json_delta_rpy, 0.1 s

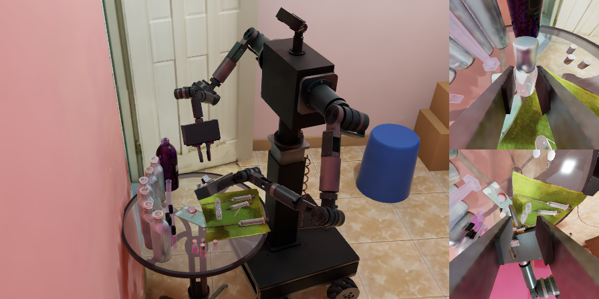R 418 53 198, 1 47 -88, -100 -8 -5, 27. L 465 126 87, 38 -65 -66, -90 -44 -9, 22. Camera 864 1539 1303, -28 -78 -56, -94 34 0

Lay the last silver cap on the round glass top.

{"right": {"position": {"x": 0.7, "y": 4.7, "z": -8.0}, "grip": 0.32}, "left": {"position": {"x": -12.6, "y": -6.0, "z": 2.3}, "rotation": {"roll": 2.5, "pitch": 1.6, "yaw": -5.2}, "grip": 0.13}}
